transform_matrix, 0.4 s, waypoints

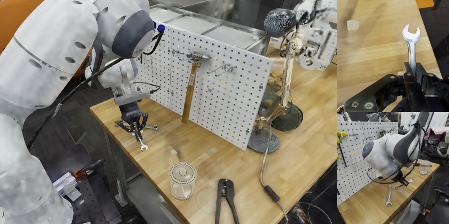R 382 198 44, -5 -62 -78, -99 12 -3, 11. Camera 114 -449 756, 41 65 -64, 84 -54 0
matrix: -0.109 -0.993 -0.051 0.382 -0.774 0.117 -0.623 0.198 0.624 -0.028 -0.781 0.044; gripper: 0.011

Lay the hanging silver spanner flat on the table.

matrix: -0.061 -0.996 -0.062 0.383 -0.743 0.087 -0.664 0.191 0.666 0.006 -0.746 0.032; gripper: 0.000
